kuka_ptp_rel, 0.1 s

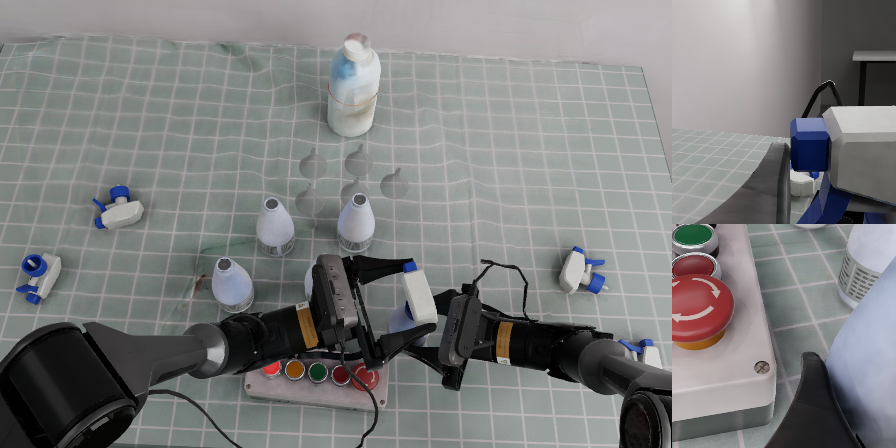R joints -6 91 -23 -92 -62 28, 232 -116 81, 24 87 -44, 96 -27 0, 56. L joints -49 103 -41 29 -69 -12, 236 -105 192, 28 -95 10, -96 -28 -1, 74. Camera -2 3 861, 44 -2 -90, 2 -100 3

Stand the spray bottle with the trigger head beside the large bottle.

R: PTP_REL {A1 0.01, A2 0.05, A3 -0.04, A4 0.11, A5 -0.35, A6 -0.19}
R: GRIP(45.2)
L: PTP_REL {A1 -0.06, A2 -0.03, A3 0.05, A4 -0.29, A5 0.08, A6 -0.06}
L: GRIP(94.6)
